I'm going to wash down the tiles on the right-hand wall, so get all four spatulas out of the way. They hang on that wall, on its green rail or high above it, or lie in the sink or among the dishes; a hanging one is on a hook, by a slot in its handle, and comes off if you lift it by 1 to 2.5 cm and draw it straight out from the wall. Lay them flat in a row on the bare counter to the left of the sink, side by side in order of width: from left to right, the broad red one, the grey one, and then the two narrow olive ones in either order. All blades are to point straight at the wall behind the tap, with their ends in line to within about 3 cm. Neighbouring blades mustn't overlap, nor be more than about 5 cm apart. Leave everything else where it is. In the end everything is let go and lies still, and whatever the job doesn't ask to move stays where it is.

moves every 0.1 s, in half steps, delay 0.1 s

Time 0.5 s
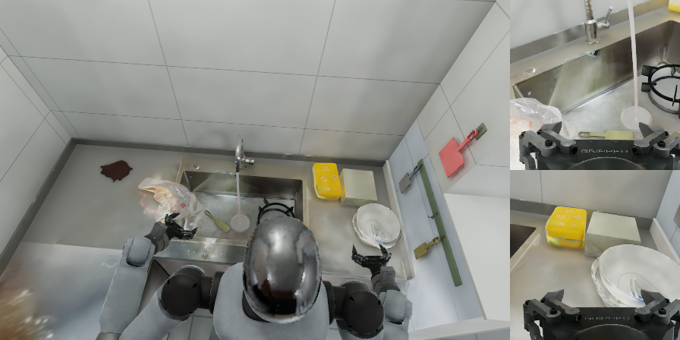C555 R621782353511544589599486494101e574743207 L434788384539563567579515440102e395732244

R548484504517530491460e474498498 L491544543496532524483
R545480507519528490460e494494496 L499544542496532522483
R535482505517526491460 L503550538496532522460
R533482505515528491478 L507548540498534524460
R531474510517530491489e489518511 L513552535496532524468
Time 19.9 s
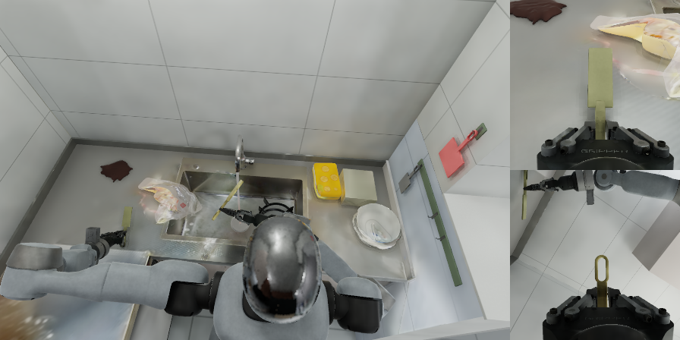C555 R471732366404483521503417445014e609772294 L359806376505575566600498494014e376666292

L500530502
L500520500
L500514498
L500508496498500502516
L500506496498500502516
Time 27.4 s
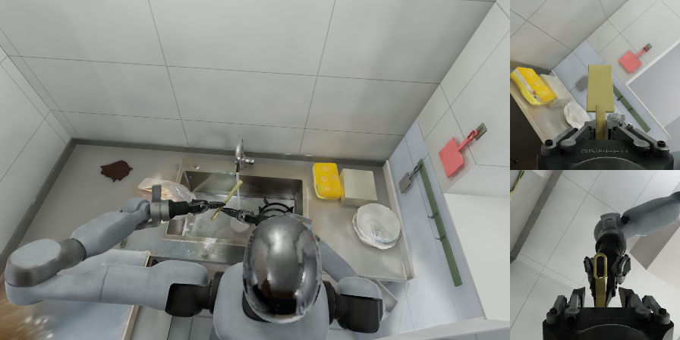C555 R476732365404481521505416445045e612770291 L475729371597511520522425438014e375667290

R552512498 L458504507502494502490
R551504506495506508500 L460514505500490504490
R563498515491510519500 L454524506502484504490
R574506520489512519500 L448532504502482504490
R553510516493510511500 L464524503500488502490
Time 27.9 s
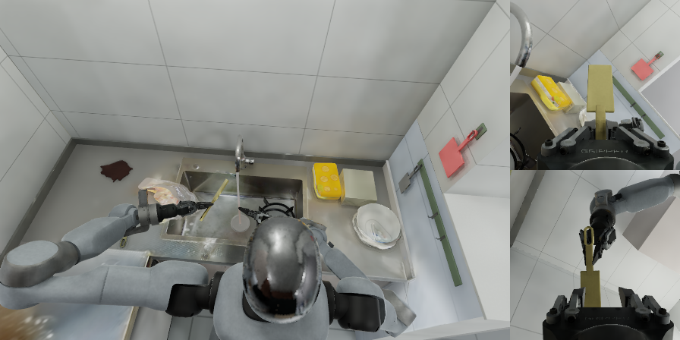C555 R490732367408472527510415448045e620765281 L465733373595513530529427438014e377662287

R553508516493510511500 L462522503500488504490
R566502517491512517500 L454524502500486504490
R572508520491514519500 L446530500500486506490
R572508520491514519500 L446530500500486506490
R574510522489516519500 L446530500498486506490
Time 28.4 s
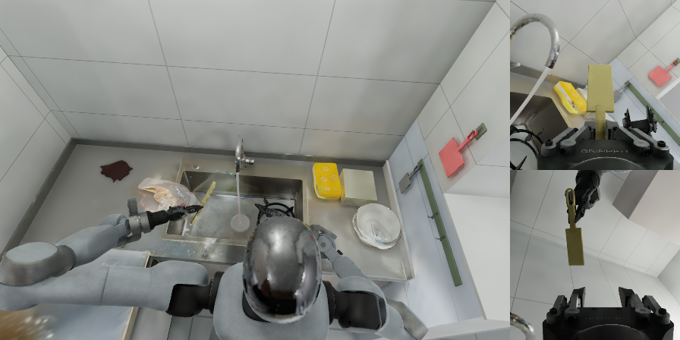C555 R508731371417459539520414453045e624761270 L453740373590516541539429442014e379658286

R572508520489516519500 L448530498498486506490
R572508518492516521500 L446528498499488508490
R574508520492516521500 L446528498499488508490
R560510517491514517500 L452522500498490506490
R560508517491514517500 L454524496498490506490
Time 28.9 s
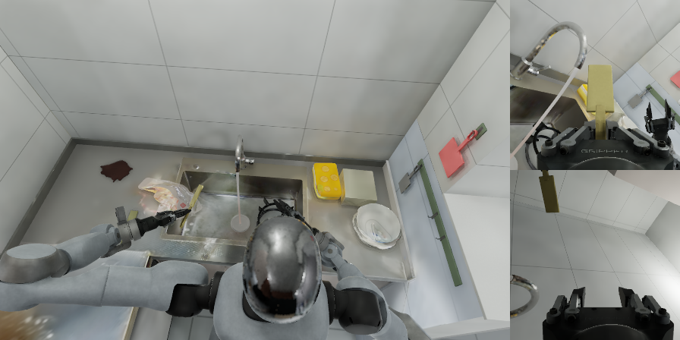C555 R525732376432449553530415456045e624759261 L441747373584521550549431447014e380656285

R568506519492516521500 L448524498499490508490
R560506517493514519500 L454524498498492506490
R560508517493516519500 L454522498499492508490
R568506519494518521500 L450526496499490508490
R559508515493516519500 L452522496499490508490
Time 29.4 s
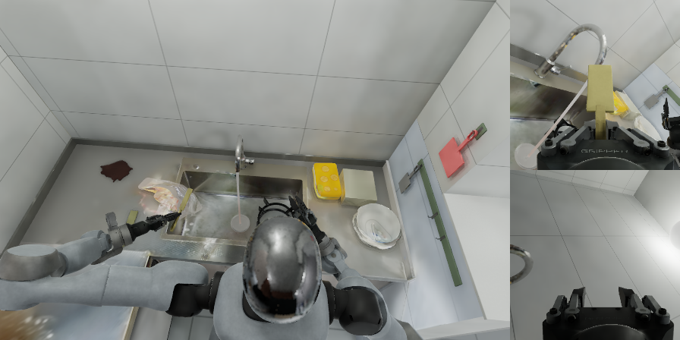C555 R540732380448442563538419456045e622759255 L431752372579526555556433451014e380655286

R562506517493518519500 L452524496497492508490
R568506519492520523500 L448524498497492508490
R551506514495514516500 L458520497499492508490
R549506512495514516500 L458520497499492508490
R566506519494518523500 L452524496497492508490
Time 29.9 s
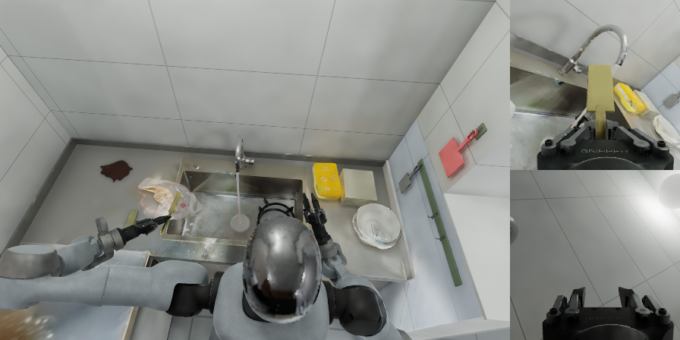C555 R556733385470438572546424454045e616762250 L420758371573533560564436456014e380655286

R551508512495514516500 L458520497497494508490
R551508514497516516500 L458520497499494508490
R566508517496520522500 L452524496499494508490
R551506514495516518500 L458522495497494508490
R551506512497516516500 L460520497497494508490
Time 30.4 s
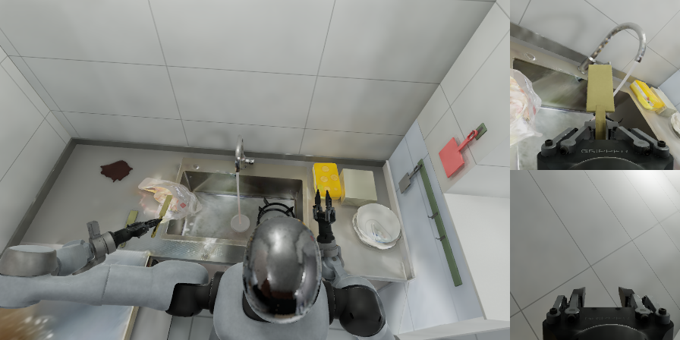C555 R570734389492437578552431449045e609766248 L409763371568539562570440461014e380655286

R564508517498520522500 L452522496497494510490
R551508514497516516500 L458520495499494508490
R551506514497516516500 L459520495499494508490
R566506517498520522500 L452526496497494510490
R549504514499516518500 L458520497497494510490
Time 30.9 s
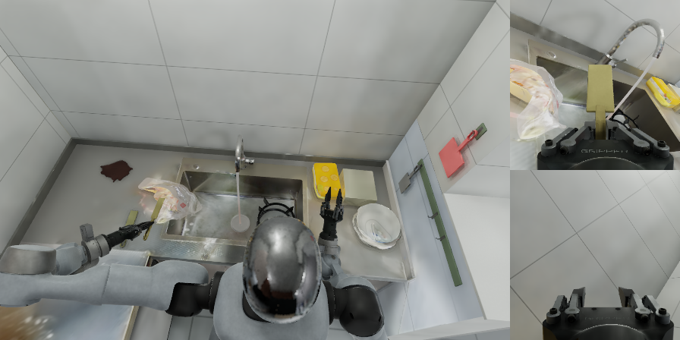C555 R583736392513440579554438443045e602769248 L400768370562544565575444465014e380656287

R551506514499516518500 L460520497497494510490
R566510519500520522500 L454524496497494510490
R551506514499516516500 L458520495497496510490
R553506514499518516500 L459522495497496510490
R566510517500522522500 L452524498497496512490
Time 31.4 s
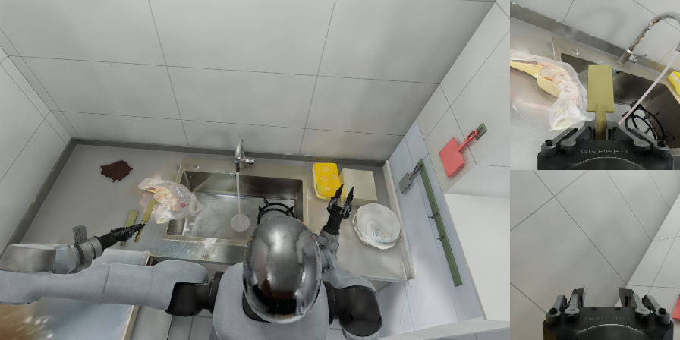C555 R598739396537445575555447435045e592775252 L389773370555551566582451470014e379657288

R549504514501516518500 L460520497497496510490
R551506514503516518500e493512535 L460520497497496510490
R566512517502520522500e496514546 L452526496497494512490
R543506517501514516500 L460520497499496510490
R547506514503514516500 L460520497497496510490
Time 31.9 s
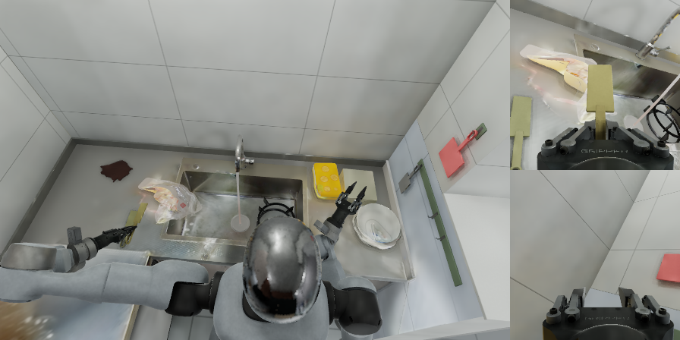C555 R612740400557453567552458426045e586779261 L379779370547557567587458475014e379658290

R564514517504520522500e492512551 L452526500497494514490
R553508514503516518500e510506547 L462520499497496512490
R546504518503514516500 L464520501497496510490
R560512517504518520500 L454524504497494514490
R549508514503514518500e504504548 L462520503499496512490
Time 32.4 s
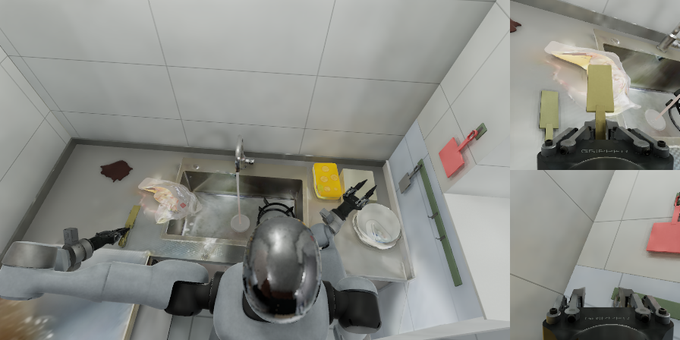C555 R626744404574463556547469417045e584781272 L369785370537564567592467480014e378659291

R551510514505514518500e516500551 L462520505499496512490
R558510520506518520500 L454526506497494514490
R547506516503514516500 L464518505497496512490
R551510514505514518500e508496552 L464520507499496512490e499506516
R563518515506518522500e513494561 L457526511499494516490
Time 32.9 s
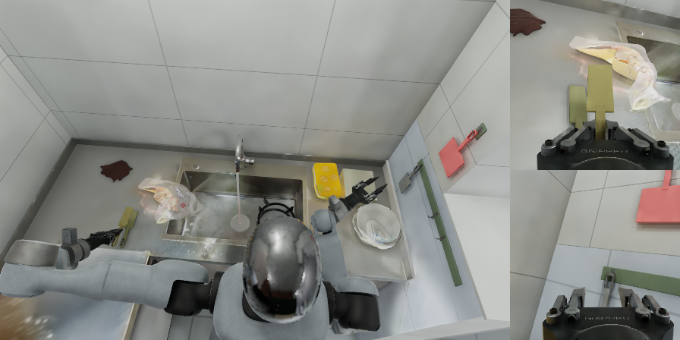C555 R639748407586475544540480411045e582782285 L360790372528568568596477484014e378661293

R547502516505514514500 L465522509497496512490
R549506514507512515500 L467518513499496514490
R553518514508514519500 L461522515499494516490
R555510514507514517500e506488554 L471524512499496514490
R535508509505510512500e515490537 L479516510499496510490
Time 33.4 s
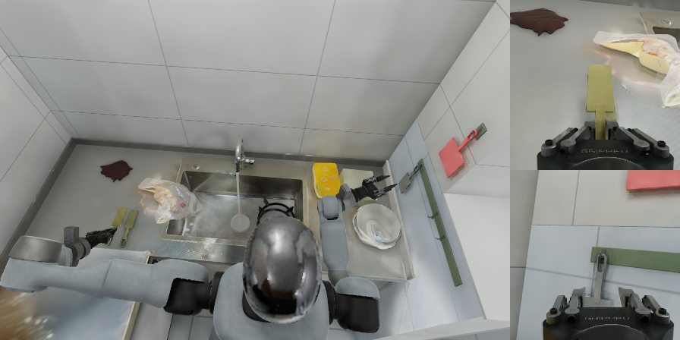C555 R652751411594488532531491405045e583780297 L351796375515572568599489489014e377663295

R529502508505508508500 L483510509499496508490
R525508510505506508500 L485510511499498508490
R527504506505506508500 L491512509500498506490
R520506504503506508500 L491512507500498504490
R516504503502504506500 L492508505498498504490
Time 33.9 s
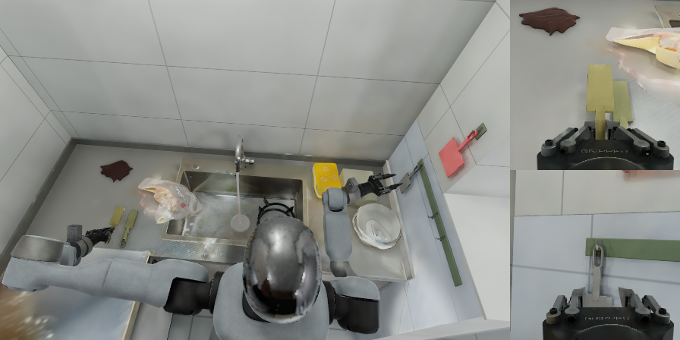C555 R658751412596492527526496404045e584778304 L347799377509573568600495492014e376664296

R514506503502504506500e515494511 L491506507
R514506503502504506500e517494511 L492504505500498504490
R512496505 L492506503
R510500505502502502500 L496506504500500504490
R510504503 L496506504
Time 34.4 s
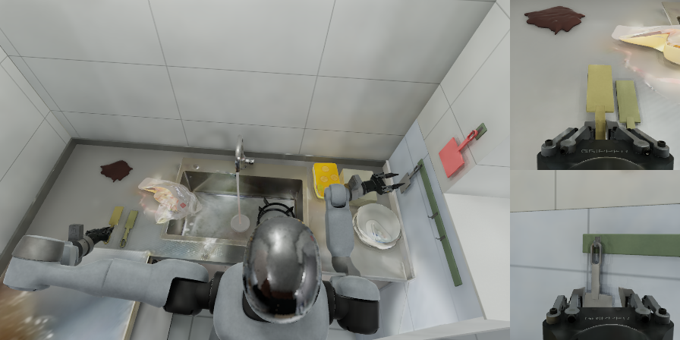C555 R661752413597496524524498403045e585777307 L345800378506574568600498493014e376665296

R508500499 L496500502
R504502500
hold
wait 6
R523484512500500502484 L500522500
R546468522502500504484 L500544500
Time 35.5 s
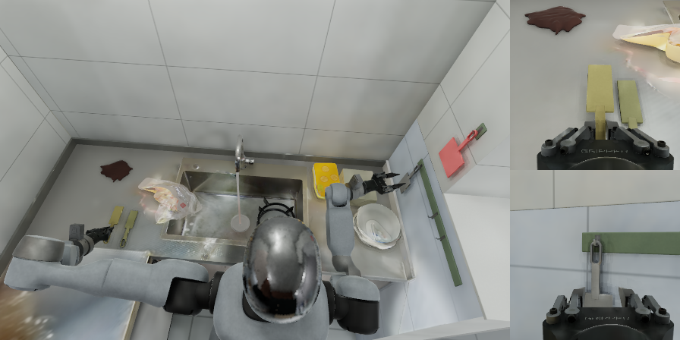C555 R663753414597497523523499403043e586776309 L344801379505573568600499493014e376667297

R548464518502502502489 L504546500
R537482511 L498530498
R531498512 L494522500
R527498506 L498520500
R520498502 L500516500
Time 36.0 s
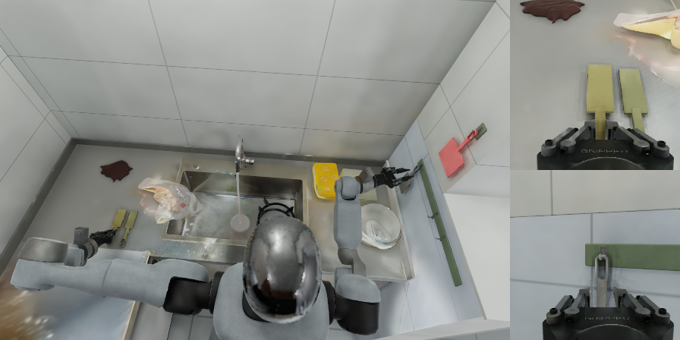C555 R673748418597498523523500403030e590773314 L345810379506573568600499493014e374673298

R510500501500500500470 L498508500500498500516
R504500500500500500470 L498504500498498500516
R500500500500500500481 L498502500498500500514
R500498500500500500486 L500500500500500500505
R500498500500500500486
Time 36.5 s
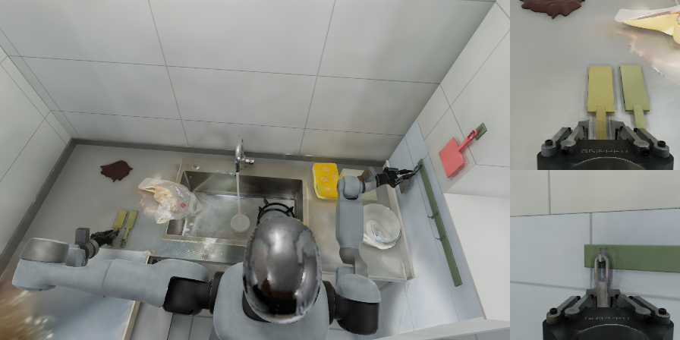C555 R674748418597498523523500403014e591773314 L345811379505574567600499493029e374674298

R500498500500500500486
hold
R490486501500498500490 L501472492
R480474502500496500490 L503442486
R476470502 L501436486
R458484505502492500490 L509440485
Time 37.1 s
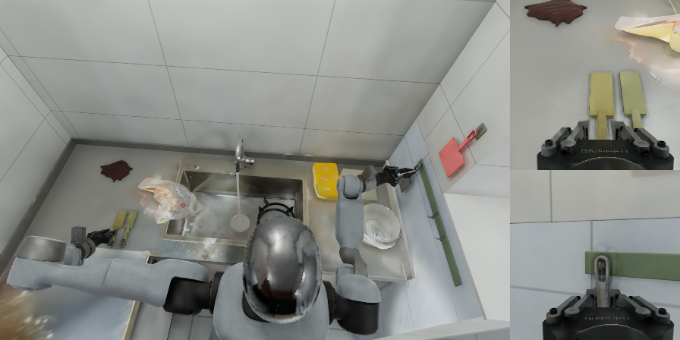C555 R673744418597498524524500403014e591773314 L344804377504574567600500494029e375667297

R446492508500488500490e498510478 L513440485
R446498506500488500490e502510478 L509444487
R444462504500478498490 L513438485
R434430507500468498490 L515426481e536434495
R456440501502480498490 L505448490e526456500
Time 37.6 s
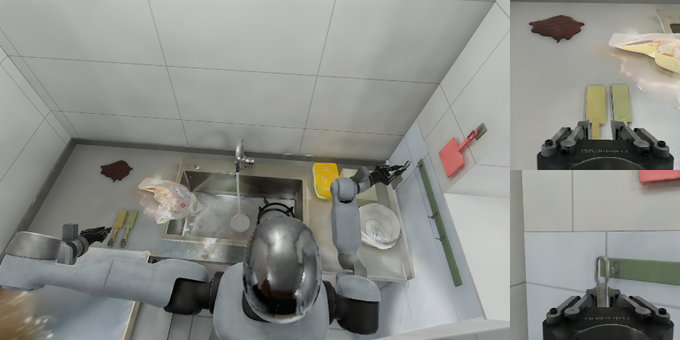C555 R660739420593499537537500407014e591775310 L346788373505574567600499494029e381655294

R484476497502494498490 L508488497
R496502500 L510504501
R496502500 L504500502
R496502500
R496502500
hold
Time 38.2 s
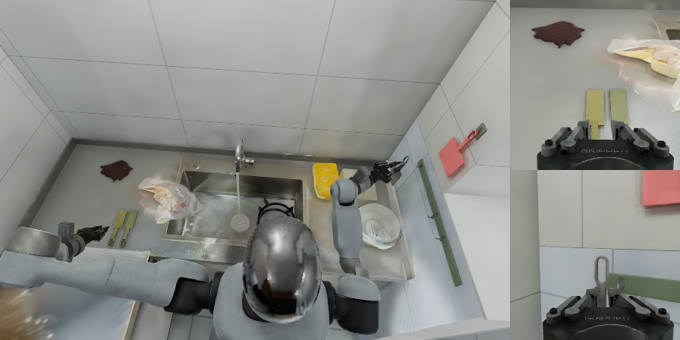C555 R657734420591497542542500409014e593775307 L346784372505574567600499494029e383650294

hold
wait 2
R471498494501494488490 L520492502502502496500
R443496486500488476490 L538484503503506492500
R426504484496486472490 L548478500503506488500
R426502484498486472490 L544478499501506488500
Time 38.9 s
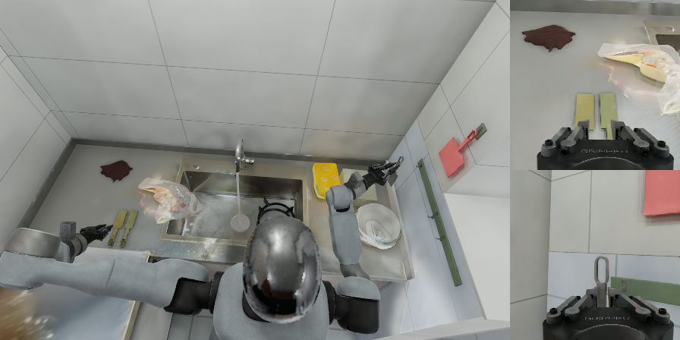C555 R650733418587487547547495412014e595776300 L352781373510572568599495491029e384649294

R426500484500484472490 L546480496501506490500
R428502484498484472490 L544480499501504490500
R428500484498486474490 L548480498501506488500
R428500484498486474490 L546480498503506488500
R426500484498486472490 L544478501503506488500
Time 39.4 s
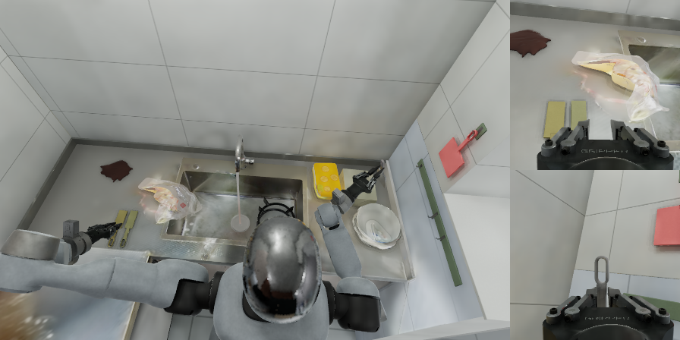C555 R631732414575467558555482418014e601776287 L364776373521570569598485485029e386646291

R428500482498486472490e515496457 L546478498501506488500
R428500482500484474490e511496459 L544478499501504490500
R430504481500486476490 L546478500503506490500
R430502483498486474490 L548480500503506488514
R430502483498486474490 L546478500501506488514
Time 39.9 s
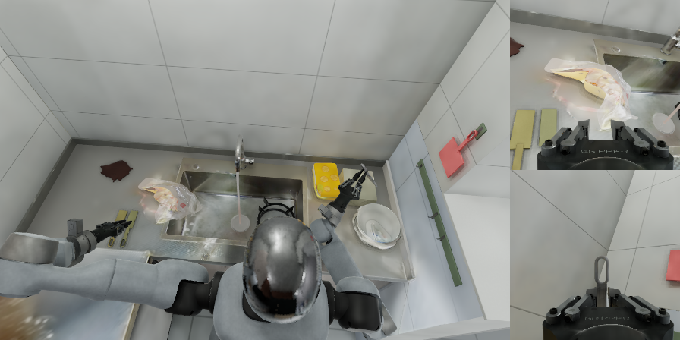C555 R611731409554450567559466427014e607774277 L377770373533564569594474479033e387644289

R430500481500486474490 L546478500501506488513
R428500482500484474490 L546478502503506490506
R430500481500486474490 L546480500503506490500
R430500483500486474490e515488483 L548478500503506488500
R430500483500486476490e513490483 L546478500501506488500
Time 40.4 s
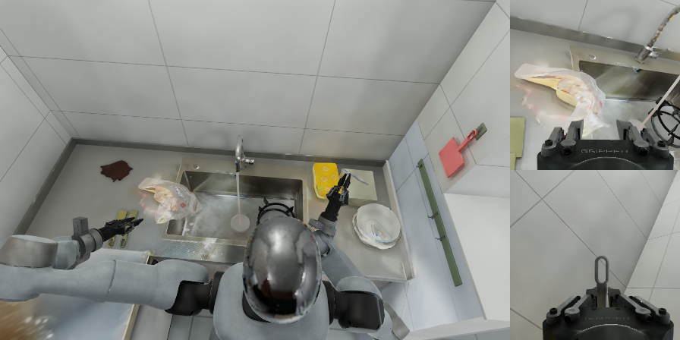C555 R594730405534440572558453433014e614770273 L388765373543559568590466473045e388643287

R432502481500486476490 L546478500501506488500
R430500481500486476490 L546476502503506490500
R430500483500486476490 L548478500503506490500
R428500484500486476490 L548478500501506488500
R430500483502486476490 L548478500501506488500
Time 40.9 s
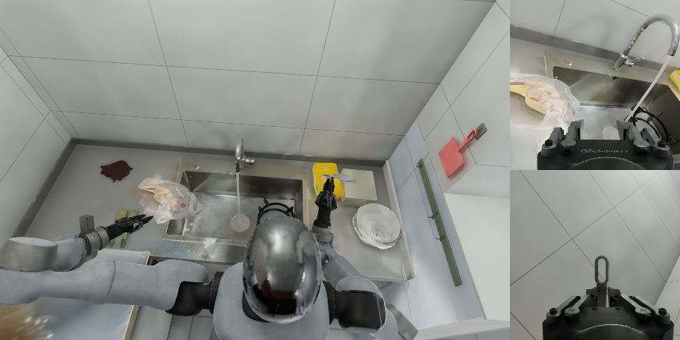C555 R576730400510434575554441441014e618766271 L400760374552553567584457468046e388642286

R430496481502486476490 L546478500503506488500
R430496483502486476490e514490497 L548478500503506488500
R430496483502486476490e510492499 L548480500501506488500
R434498483502488478490 L550478500501506488500
R432498481502488478490 L548478500503506488500
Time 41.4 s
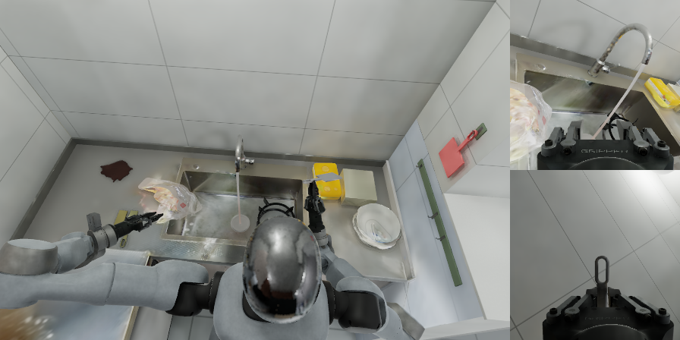C555 R557730396485434573547430446014e623763271 L412754374561546564578449462046e388643284

R430496481502486478490 L548478500503506488500
R430496481502486478490 L548480500501506488500
R430494483504488478490 L550480500501506488500
R430494483504488478490 L550478500503506488500
R432494483504488478490 L550478500503508488500
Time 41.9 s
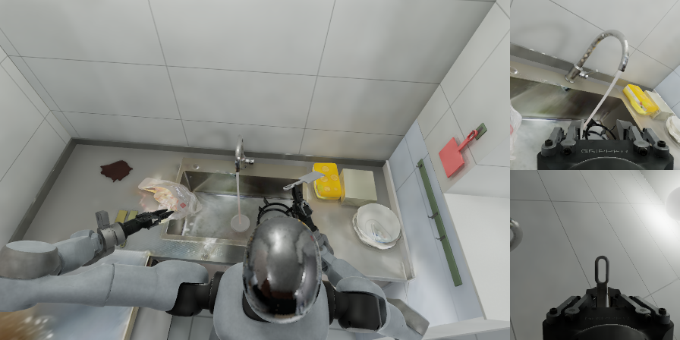C555 R537730391461439569537421450014e626760274 L425748374570536562569442457046e388644283

R434494483504488478490 L550478500501508488500
R432494483504488480490e499502514 L550478500501506488500
R432494481504488480490e495504514 L550478500503506488500
R430494483505488482490 L550480500503506488500
R430492483507488481490 L548478500503506488500
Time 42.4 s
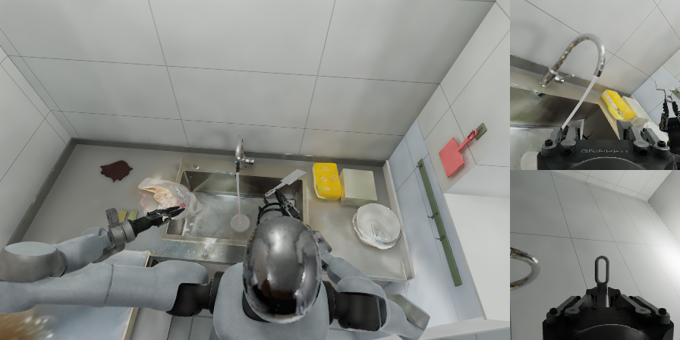C555 R519731386442447562525416451014e627759278 L437743374576527558560437451046e386646283

R430492481505488482490 L548478498501508488500
R430492481505488482490 L550478498501508488500
R428490482507488481490 L550478500503506488500
R428492484507490481490 L550480500503506488500
R428492482507490481490 L548478500501506488500
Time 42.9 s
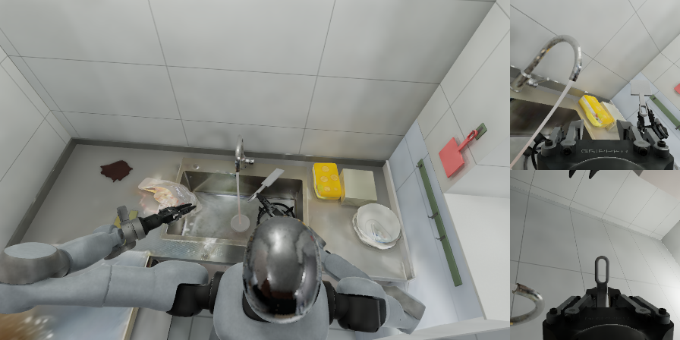C555 R502732382428456554515414451014e626760285 L448737374582519555551432447046e384648283

R428492480507488481490 L548478500501506488500e493512513
R430492481507488483490e474518532 L548480500503506488500
R434492483505490486490e472520528 L546482498503506488500
R443490488505494488490 L538482499501506490500
R455490489505494490490 L530486500502504494500
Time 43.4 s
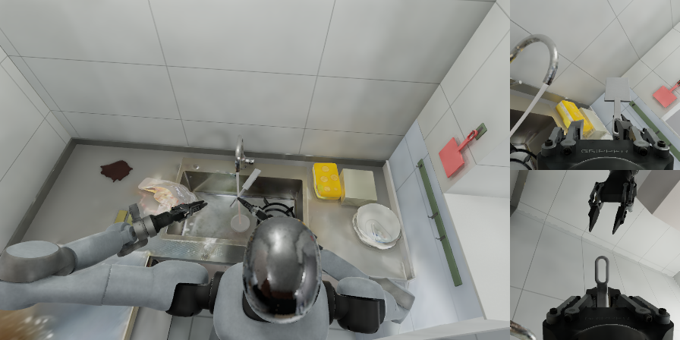C555 R484732377417468545504415448014e622763293 L460732374586508550540428443046e382653286

R463492491503494492490 L524490500500504494500
R469494492504496494490 L522492500500502494500
R475492494 L516492501
R480492496502498498490 L512494499502502498500
R484494497502498496490 L510496501
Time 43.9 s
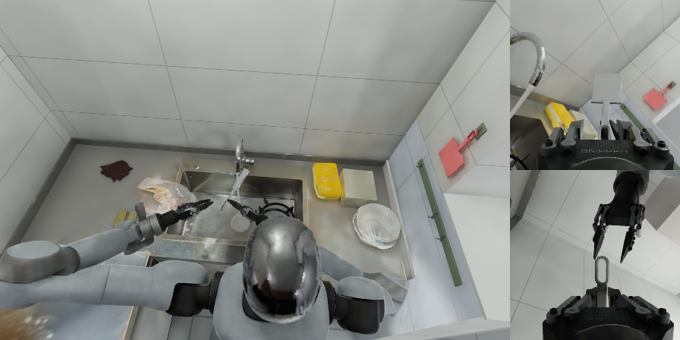C555 R477732376414472542501416446014e619765297 L465730374587505549536427442046e380655286

R486492497 L510498501500502498500
R488494497504498498490 L508498499
R486494497 L508498499500502498500
R488496499502498498490 L508496499
R490496499 L506498500
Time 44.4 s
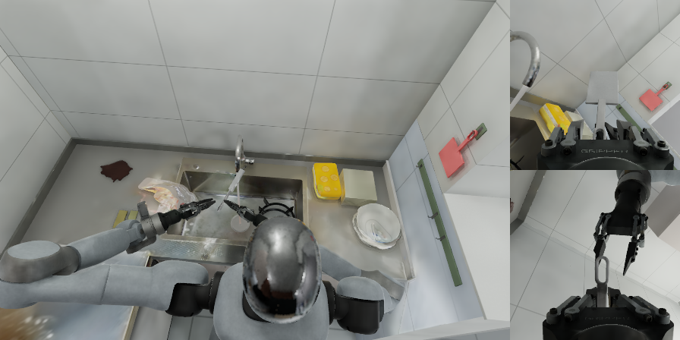C555 R474732374412475540499416445014e617765299 L467729375588502547534427441046e380656287

R496496502
R496496500
hold
R498496502
R500496502
R500496502
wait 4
L521500510498512500491
L536500519498522502491
L532498526500520504493
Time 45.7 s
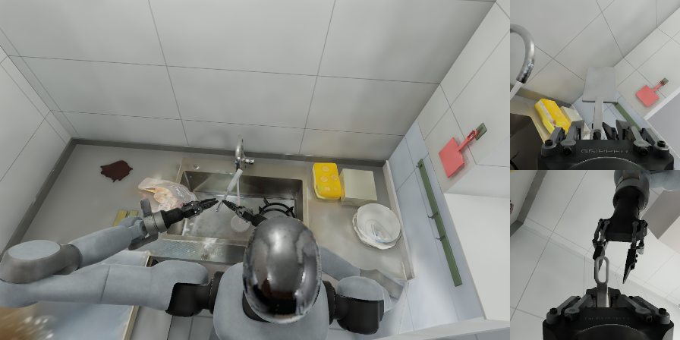C555 R473732374412475540499417445014e617765300 L472728376592504539529426439039e378660288

L516500519500512502500
L515500513500506500500
L517504511500504500500
L519502509
L513502507500502500500
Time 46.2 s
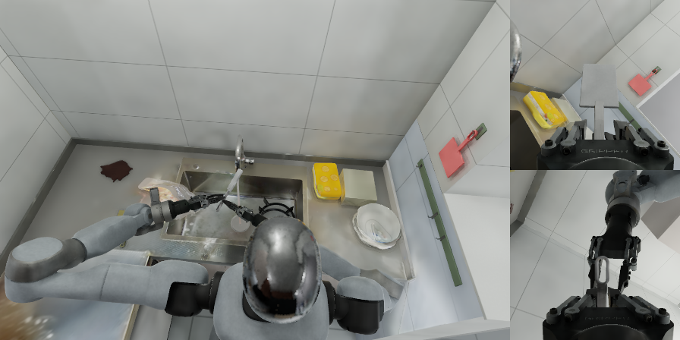C555 R473732374412475540499417445014e617765300 L476728379594505533526426438037e375667291

L512502505
L510502505500502500500
L506502502
L506502504
L508504505
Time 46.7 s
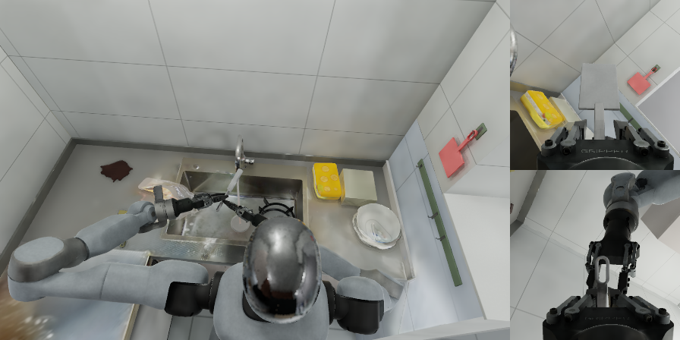C555 R473732374412475540499417445014e617765300 L479729380595505532525426437037e374670292

L508502503
L504500500498502500463
L502500498498502500463
L500502500500500500474
L500502500500500500487
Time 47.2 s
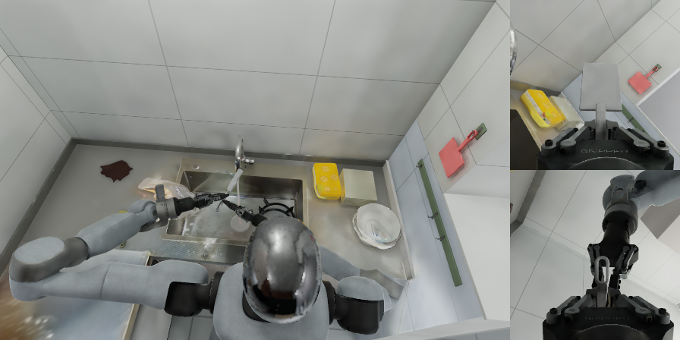C555 R473732374412474540499417445014e617765300 L480729380595506531525426438014e374671293

L500502500500500500487
L500502500500500500487
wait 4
R500500500500500500532
R500500500500500500532
R500500500500500500527
R500500500500500500509
hold
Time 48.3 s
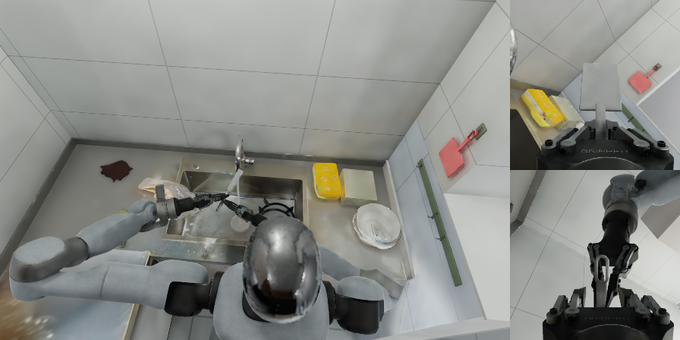C555 R473732374412474540499417445045e617765299 L480729380595506531525426437014e374670293

hold
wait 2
R527504492500502502500 L476498500500498502490
R557508483502504506500 L450498500
R567514481 L438500503500496504490
R568502493501506510500 L440514505501492508490
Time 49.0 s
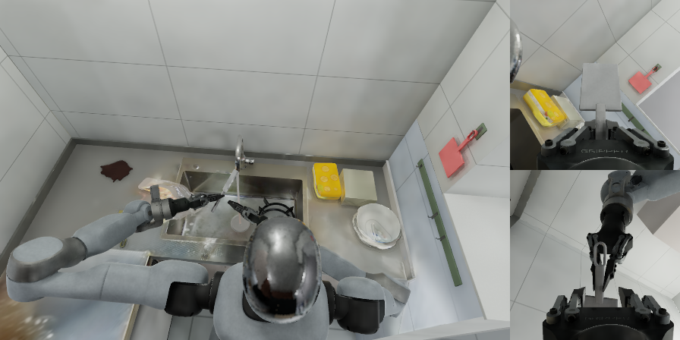C555 R482732372413472541501417444045e622762294 L473729380594507532527426438014e375666291

R571484504503510518500 L442524503501490510490
R569488509504510520500 L444528500499490510490
R569490511505512518500 L444530498499490510490
R571490510505512518500 L444528498499490510490
R571488508504510520500e505498458 L444528498497492510490
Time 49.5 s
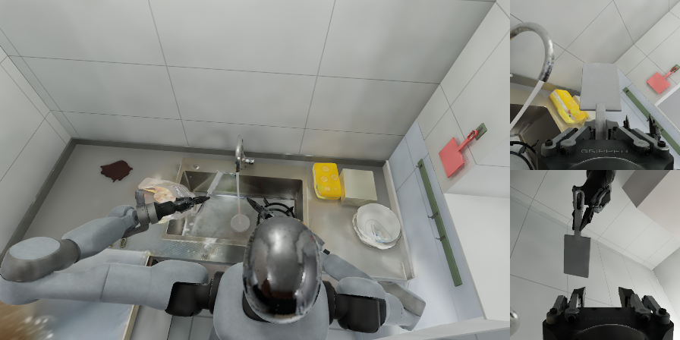C555 R498727374423456546509421439045e628759285 L460735380591514540537428441014e378660289

R571490510504512520500e501500460 L442528499499492510490
R571490512504512520500 L442528499499492510490
R569490511503512518500 L442530497499492512490
R571488510505512518500 L442528497499492512490
R569486509506510520500 L442528497499490510490
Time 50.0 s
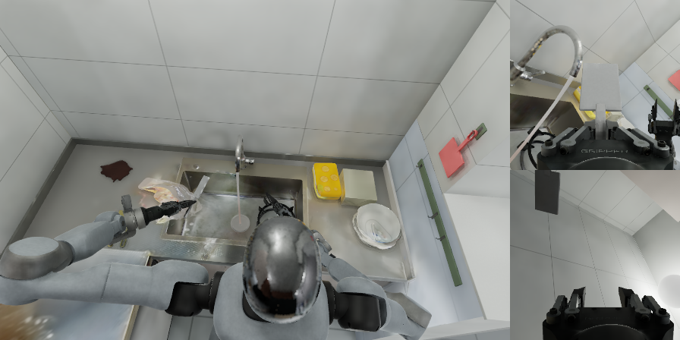C555 R517721376439438550518428434045e628758277 L445743380585523547548431446014e380656289

R569488513503512518500 L442526497499490510490
R569488511503512518500 L442526497499492510490e509484507
R569484509506512520500e486510475 L440524499499492512490
R569486511506512520500e484514477 L442526497499492512490
R569486511504510520500 L442524497499492510490
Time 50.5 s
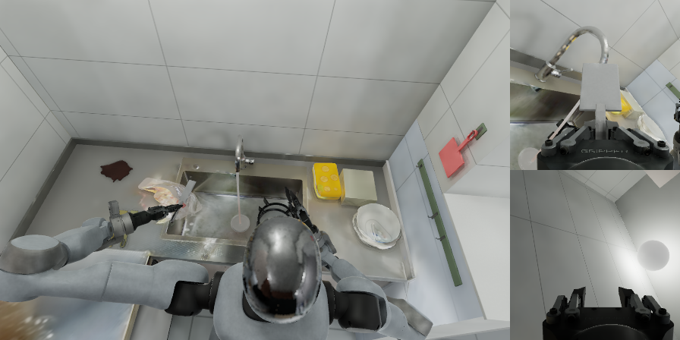C555 R534716378455427552523434428045e627759273 L432749379580530552557435450014e381653289

R569484511504510520500 L440526497499492510490
R569484509506510520500 L440524499499492512490
R569484509506512520500 L442526497499492512490
R569484509506512520500 L440526497499492512490
R569482509506512522500 L439526495497492512490
